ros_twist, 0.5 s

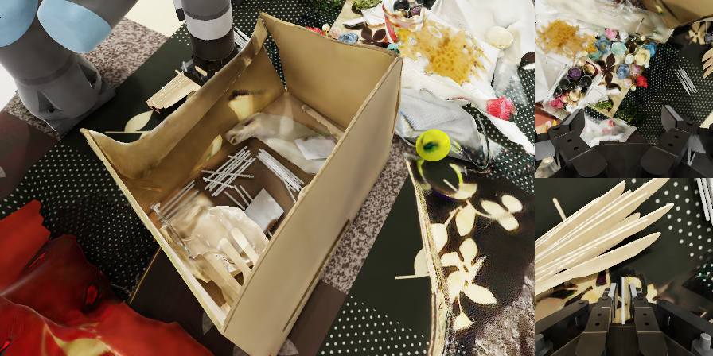R 231 -37 25, 0 0 -100, 49 87 0, 14. L 330 254 330, 2 -2 -100, -66 -75 0, 85. Camera 638 -353 615, -30 34 -89, 75 66 0

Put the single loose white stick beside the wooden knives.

right_twist: {linear: {x: 0.001, y: 0.000, z: -0.002}, angular: {x: 0.00, y: 0.00, z: 0.00}}
right_gripper: {position: 0.013}
left_twist: {linear: {x: 0.000, y: 0.000, z: 0.000}, angular: {x: 0.00, y: 0.00, z: 0.00}}
left_gripper: {position: 0.085}
